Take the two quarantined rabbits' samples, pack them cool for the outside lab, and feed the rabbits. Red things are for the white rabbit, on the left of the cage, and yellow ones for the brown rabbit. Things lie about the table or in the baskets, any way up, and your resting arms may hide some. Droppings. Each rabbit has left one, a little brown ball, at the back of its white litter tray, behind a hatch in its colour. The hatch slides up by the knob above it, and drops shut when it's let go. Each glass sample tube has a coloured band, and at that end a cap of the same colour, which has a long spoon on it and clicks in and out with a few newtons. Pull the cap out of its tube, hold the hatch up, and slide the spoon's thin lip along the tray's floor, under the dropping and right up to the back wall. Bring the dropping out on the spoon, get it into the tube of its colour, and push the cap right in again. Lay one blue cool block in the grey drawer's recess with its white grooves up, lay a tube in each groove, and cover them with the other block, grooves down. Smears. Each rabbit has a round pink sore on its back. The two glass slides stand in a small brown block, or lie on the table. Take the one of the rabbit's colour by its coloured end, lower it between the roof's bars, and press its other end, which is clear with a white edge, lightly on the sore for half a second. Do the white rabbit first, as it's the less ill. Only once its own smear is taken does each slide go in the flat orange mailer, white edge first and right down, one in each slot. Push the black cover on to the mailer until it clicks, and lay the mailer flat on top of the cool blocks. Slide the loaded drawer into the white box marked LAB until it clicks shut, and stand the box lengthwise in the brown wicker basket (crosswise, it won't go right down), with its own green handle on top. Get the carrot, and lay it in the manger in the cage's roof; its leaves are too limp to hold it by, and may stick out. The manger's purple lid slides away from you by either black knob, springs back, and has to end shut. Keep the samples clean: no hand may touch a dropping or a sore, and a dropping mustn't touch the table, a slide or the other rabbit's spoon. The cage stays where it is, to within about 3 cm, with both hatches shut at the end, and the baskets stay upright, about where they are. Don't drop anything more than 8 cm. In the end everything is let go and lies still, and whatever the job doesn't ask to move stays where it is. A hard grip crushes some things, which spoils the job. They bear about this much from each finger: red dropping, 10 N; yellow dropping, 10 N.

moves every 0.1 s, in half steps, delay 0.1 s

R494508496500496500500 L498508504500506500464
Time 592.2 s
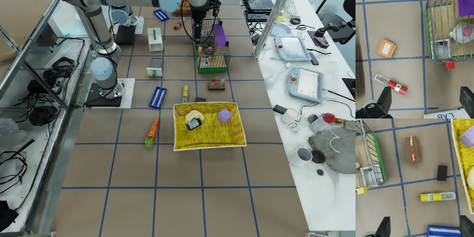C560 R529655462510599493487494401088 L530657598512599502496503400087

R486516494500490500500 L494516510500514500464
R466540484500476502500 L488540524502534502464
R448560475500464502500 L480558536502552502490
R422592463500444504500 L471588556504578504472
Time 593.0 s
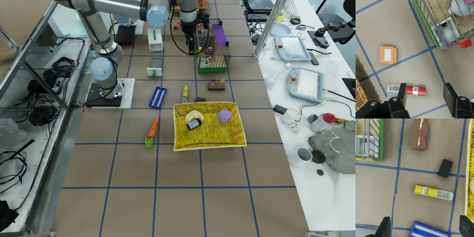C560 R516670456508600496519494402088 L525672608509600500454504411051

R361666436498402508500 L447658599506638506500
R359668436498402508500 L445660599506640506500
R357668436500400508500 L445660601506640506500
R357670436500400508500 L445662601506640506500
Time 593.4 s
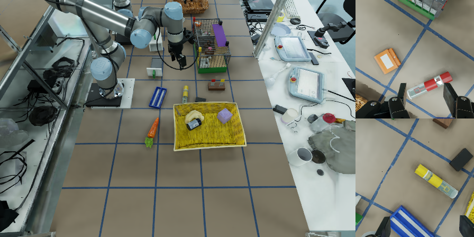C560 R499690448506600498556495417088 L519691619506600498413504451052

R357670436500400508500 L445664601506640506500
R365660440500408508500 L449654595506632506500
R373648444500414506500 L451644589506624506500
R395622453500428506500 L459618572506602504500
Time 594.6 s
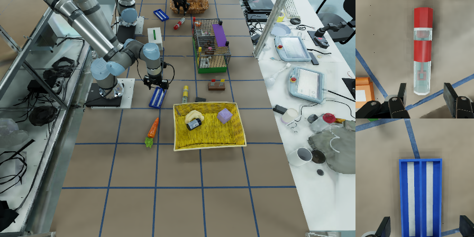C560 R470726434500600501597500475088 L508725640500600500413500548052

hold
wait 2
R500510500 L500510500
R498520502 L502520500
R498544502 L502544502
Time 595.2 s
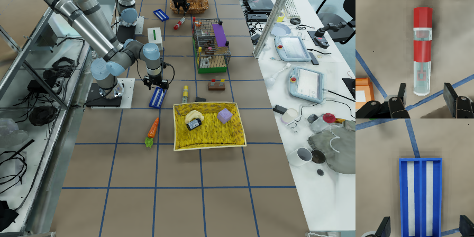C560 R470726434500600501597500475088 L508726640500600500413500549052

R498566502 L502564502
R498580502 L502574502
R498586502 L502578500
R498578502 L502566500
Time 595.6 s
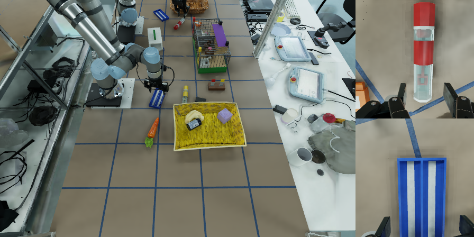C560 R469733434500600501597500475088 L508732640500600499413500549052

R498568502 L500554500
R498548502 L500536500
R500532502 L500522500
R500518502 L500512500502500500460
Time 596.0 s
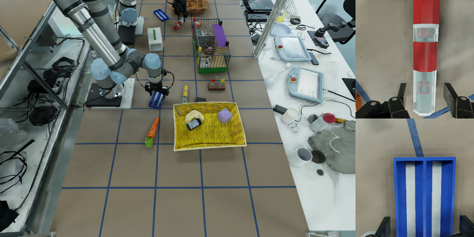C560 R469741434500600501597500476088 L508739640500600499413500549052

R500510500 L500506500502500500460
R500504500498502500460 L500502500502500500460
R500502500498502500460
R500500500498502500460 L500498500500500500460
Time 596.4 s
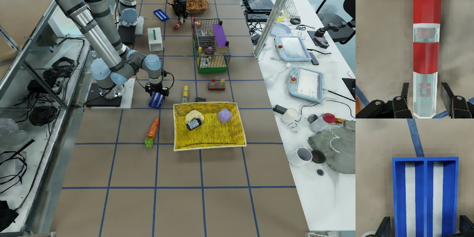C560 R469743434500600501597500475088 L508740640500600500413500549037

L500498500500500500470
R500500500500500500460 L500498500500500500470
R500500500500500500460 L500498500500500500470
R500500500500500500460
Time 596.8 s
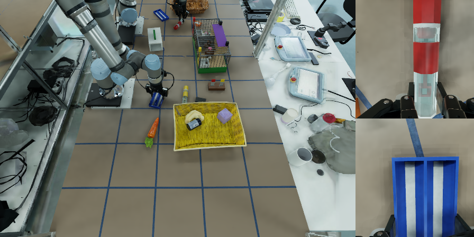C560 R469743434500600500597500475073 L508740640500600500413500549030

R500488502500500500460
R500476502
R500440502
R502406502
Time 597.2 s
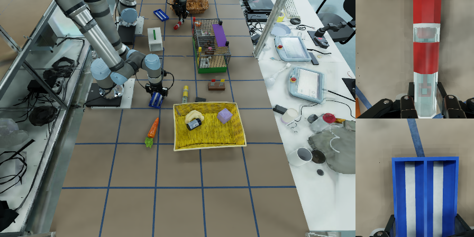C560 R469742434500600500597500475073 L508740640500600500413500549030

R502386522500498500490
R504374540
R505386582500494500490
R507400614500490500490
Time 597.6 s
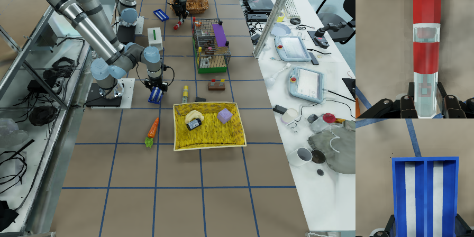C560 R469730436500600500597500475073 L508740640500600500413500549030

R510430656500488500490
R510454686500484500490
R512474708500484500490
R513486720500482500490
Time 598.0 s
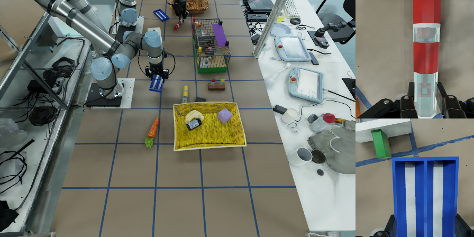C560 R471721453500600500598500480073 L508740640500600500413500549030

R513494726500482500490
R513496730500482500490
R511510720500482500490
R510524708500484500490
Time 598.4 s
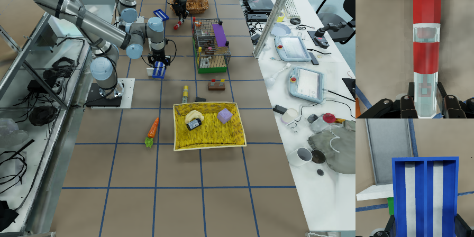C560 R473720480500600500599501488073 L508740640500600500413500549030

R508542674500486500490
R508554644500488500490
R505560600500492500490
R503562564
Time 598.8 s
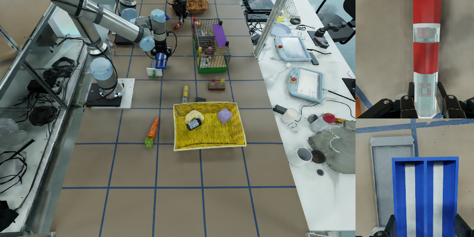C560 R474724501499600500600501494073 L508740640500600500413500549030

R502546536
R500532520
R500518510
R498510504
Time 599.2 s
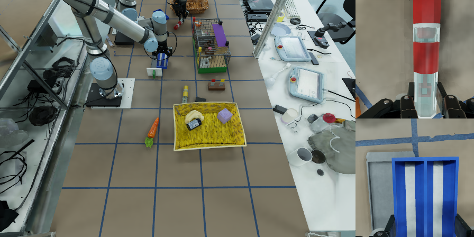C560 R474730507499600501600501496073 L508740640500600500413500549030

R500504502
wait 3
R490504500
R482506500
R458514497
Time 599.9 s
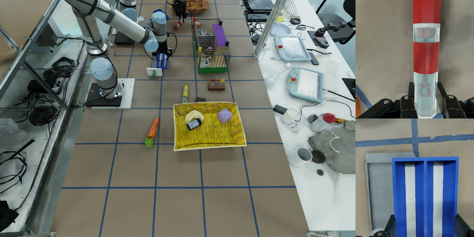C560 R474731508499600500600501496073 L508740640500600500413500549030

R438518495
R428526493
R426530493
R442536495
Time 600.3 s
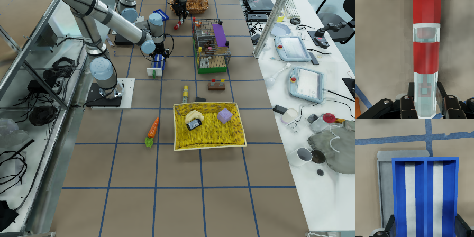C560 R468733507499600500600501496073 L508740640500600500413500549030

R460538496
R476538498
R488538498
R494534500
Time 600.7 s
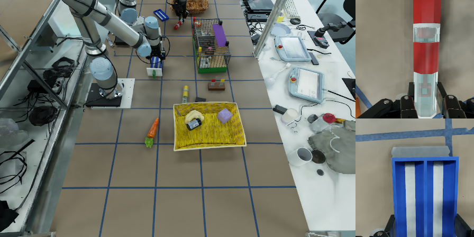C560 R462738507499600500600501496073 L508740640500600500413500549030

R496530500
R498522500
R498516500
R498510500500500498515
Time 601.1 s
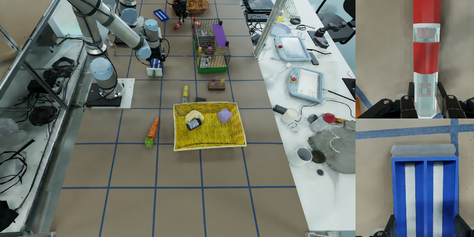C560 R462741506499600500600501496073 L508740640500600500413500549030

R498504500500500498515
R500502500500500498515
R500502500500500500515
R500500500500500500515
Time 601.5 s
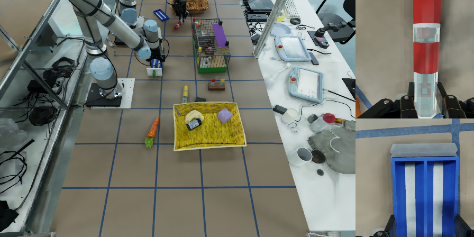C560 R462742507500600501600500496081 L508740640500600500413500549030

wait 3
R500486500 L500488496
R500474500 L500476494
R504442510502502498500 L496448472500504500490
R506416522506504498500 L495424454
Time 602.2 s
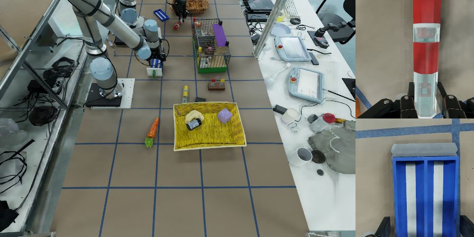C560 R462741506500600500600500496088 L508739640500600500413500549030

R517402554516512494500 L489412414500510500490
R525396582526520492500 L485406382500512500490
R537406624538530486466 L478412348500516500490
R548416657548538483466 L476418326500518500490
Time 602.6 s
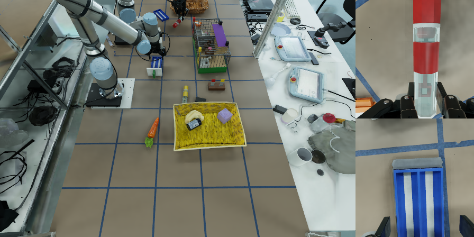C560 R463731512502600506600498491088 L507730631500600500415500552030

R556428685558544479466 L476430330500518500490
R560434705564546477490 L476440342500516498490
R563440715566548477477 L481454378500512498490
R565442719568550477493 L485466408500510498490
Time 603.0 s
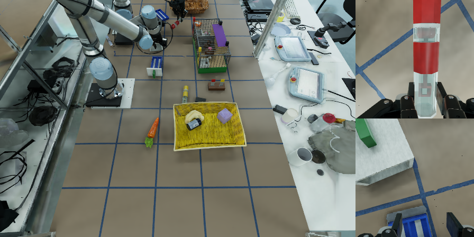C560 R470722532513596526596494473057 L504721611500600500419500558030

R563444715566550477500 L491478442
R560446709566548477500 L496486466
R550452681558542481500 L500492482
R544460655550536483500 L502494492
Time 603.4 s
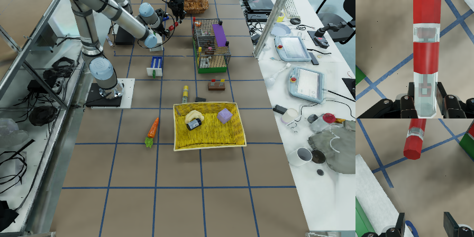C560 R478715558530584546588495452054 L502718602500600500421500561030

R531470614538526488500 L502496496
R521480580526518492500
R513488548516510496500
R506492528508506498500
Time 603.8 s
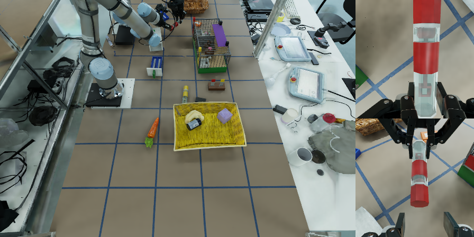C560 R483711573541573555581499441054 L502718601500600500421500561030

R504496514
R502498508
hold
hold
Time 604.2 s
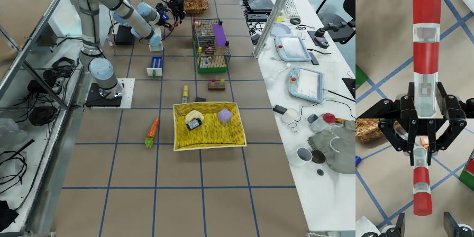C560 R483711576542571556580500440054 L502718601500600500421500561030

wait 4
R504506504
R508512510
R518526522
R524540532502502500500
R528546536
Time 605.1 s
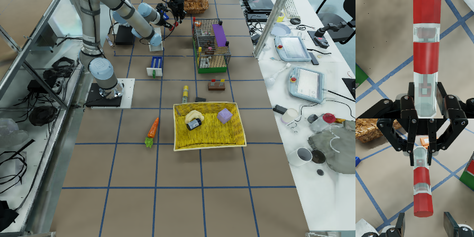C560 R484712577543571556580500439054 L503718602500600500421500561030

R528548538
R524540530
R518530524
R512520514
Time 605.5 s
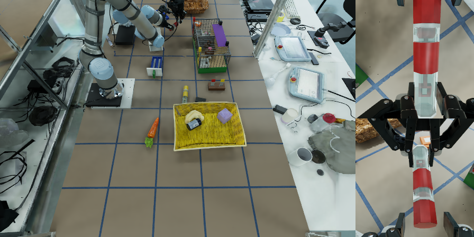C560 R488717582543571556579501439054 L503718602500600500421500561030

R506512508
R504506504500500500460
R502502502500500500460
R500500500500500500460
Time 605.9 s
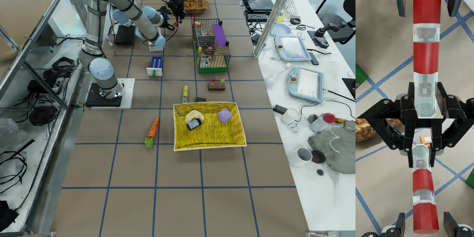C560 R489719583543571556579501439054 L503718602500600500421500561030

hold
R500500500500500500460
R500500500500500500470
R500500500500500500470
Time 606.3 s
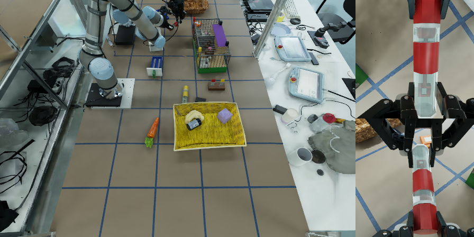C560 R489719583543570556579501439031 L503718602500600500421500561030

R498500498500500500470 L500500502
R498500496 L502500504
R494500490 L506500510
R488500484 L510500516
R480500472 L522500528
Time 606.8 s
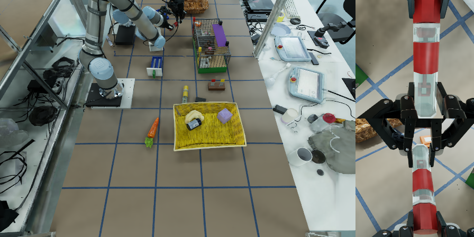C560 R488719583543570556579501439031 L503718602500600500421500561030

R472498460 L530502538
R463498450 L537502548
R457498443 L543502555
R459498444 L541500554
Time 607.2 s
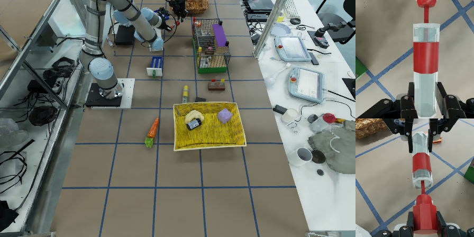C560 R485720579543571556579501439031 L506718606500600500421500561030

R463498450 L539500550
R474498464 L528500538
R482496476 L518502526
R490496486 L510502514
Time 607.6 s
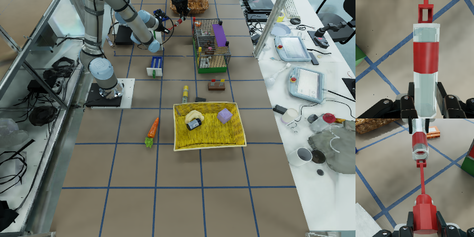C560 R481720573543571556579501439031 L510718612500600500421500561030

R494496492 L506502508
R498496494 L502502504
R498498496
hold
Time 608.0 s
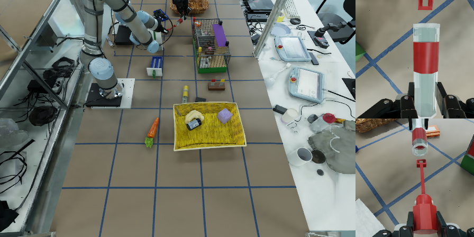C560 R480720572543571556579501439031 L511718613500600500421500561030

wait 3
R506500502500506500490 L494506504500492500490
R512502502498512500490 L488510508500486500490
R528506506498532504490 L466526522500466500490
R540512508496550506490 L448540537500448500490
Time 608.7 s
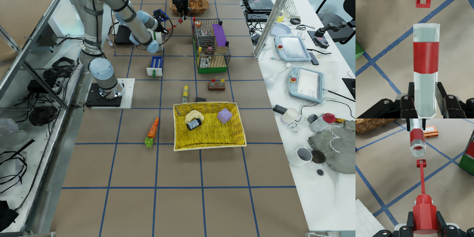C560 R480719571544570555578500437031 L511718614500600500419500559030

R558520511496578510490 L423558555500422500490
R574524513494598510490 L403574571498402500490
R578526515494608512490 L405586569498404500490
R580526515494610510490 L413594563498412500490
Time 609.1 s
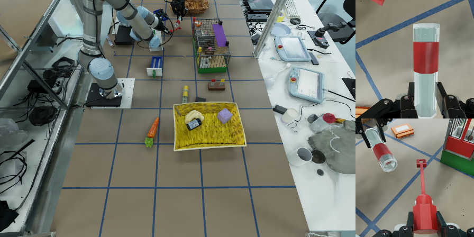C560 R487721573555573540557502418031 L503725620500600500406500534030

R566520513496594508490 L437588545500438500490
R554516511496578506490 L458582526500460500490
R536512508496554504490 L476564514500478500490
R524508506498534502490 L488548506500488500490
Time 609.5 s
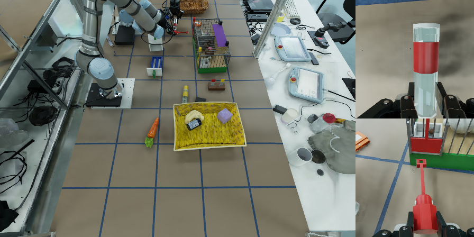C560 R496724574563576514519502402031 L495736626500600499400501505030

R512506502498520500490 L494530504500494500490
R506504502498510500490 L496518502
R502504500 L498510500500498500524
R500504500 L498506500500500500524
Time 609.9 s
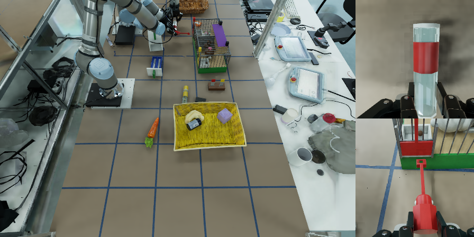C560 R498724574564577506508501400031 L494740627501600499400501502030

R500504500 L498504500500500500524
R500504502 L498502500500500500524
R500504502 L498502498500500500524
R500504502 L498500498500500500509
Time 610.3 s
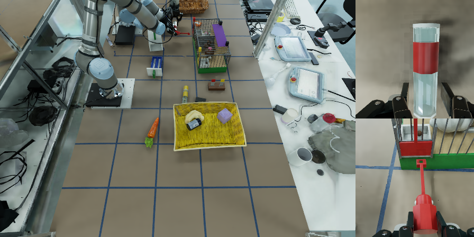C560 R498724574564577506508501400031 L494740627501600499400501501050

hold
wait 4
L500486498
L502474496
L514440484498498500500
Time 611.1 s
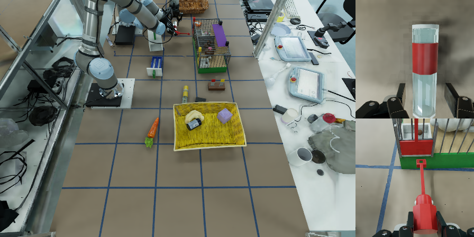C560 R498725575564577505508500400031 L493740626501600499400501502054

L528410470
L549386443492496500486
L567370421490496500486
L585364397486494500486
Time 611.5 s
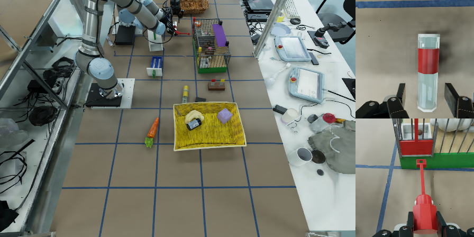C560 R498725575564577505508500400031 L496731623500600498400500501054

L599360379484494500490
L608358367482492500491
L612358359482492498500
L614360357482492500500
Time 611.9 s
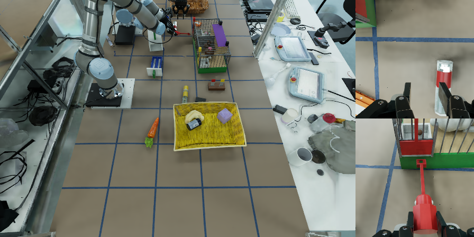C560 R498725575564577505508500400031 L507715609501600492400500498040

L614362355482492500500
L606374367484492500500
L597386377484494500500
L577408401488494500500
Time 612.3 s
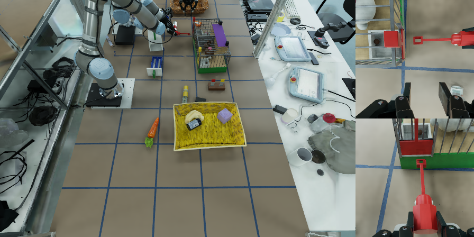C560 R498725575564577505508500400031 L521698593501599484400500495040

L561428423490496500500
L541454450494498500500
L526472470
L514486484
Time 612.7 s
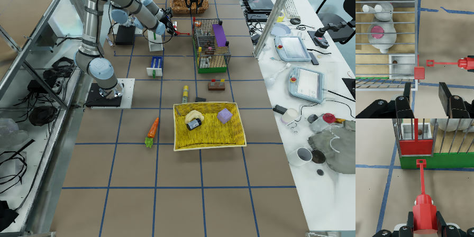C560 R498725575564577505508500400031 L529689582502598480400500493040

L508494492
L506498496
L504498498
hold
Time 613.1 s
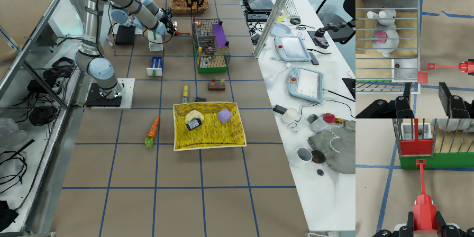C560 R498725575564577505508500400031 L530688581502598480400500493040

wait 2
L502508500
L502516498
L502538494
L502558488
L502566486
L502566486
L500552490
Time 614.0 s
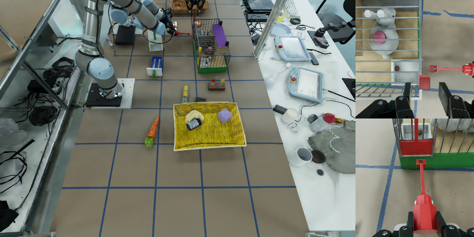C560 R498725575564577505508500400031 L530693580502598480400500493040

L500536494
L500522496500500500460
L500512498500500500460
L500508498500500500460
